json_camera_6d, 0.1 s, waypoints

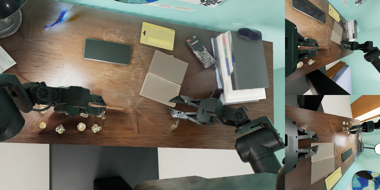R 107 39 909, -84 -16 53, 30 -93 19, 24. L -133 38 803, 57 17 80, -10 99 -14, 2. Camera 856, 29 -11 -95
{"right": {"position": [0.107, 0.039, 0.909], "rotation": [-0.460, -0.321, -0.828, 0.301, -0.933, 0.195], "gripper": 0.024}, "left": {"position": [-0.133, 0.038, 0.803], "rotation": [0.815, -0.003, -0.580, -0.096, 0.985, -0.140], "gripper": 0.002}}

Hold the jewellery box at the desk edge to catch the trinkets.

{"right": {"position": [0.106, 0.041, 0.911], "rotation": [-0.468, -0.316, -0.825, 0.293, -0.936, 0.192], "gripper": 0.024}, "left": {"position": [-0.133, 0.038, 0.804], "rotation": [0.814, -0.005, -0.581, -0.096, 0.985, -0.143], "gripper": 0.000}}
